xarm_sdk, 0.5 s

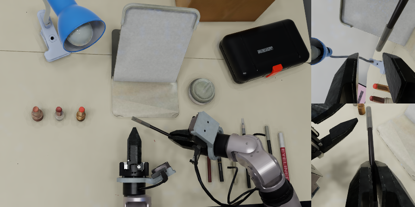R 305 -22 107, 27 75 -61, 91 -41 -9, 6. L 309 68 111, 99 0 12, 11 -22 -97, 29. Camera 142 206 874, 29 -23 -93, -2 -97 23
right.set_servo_cartesian([304.9, -22.2, 106.8, -171.4, -52.1, 58.9])
right.set_gripper_position(66)
left.set_servo_cartesian([309.1, 67.8, 111.1, -83.1, -12.5, -91.3])
left.set_gripper_position(307)

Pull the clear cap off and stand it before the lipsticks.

right.set_servo_cartesian([310.4, -19.2, 119.2, -173.7, -54.1, 61.3])
right.set_gripper_position(0)
left.set_servo_cartesian([307.8, 66.8, 109.4, -76.8, -3.9, -89.3])
left.set_gripper_position(295)
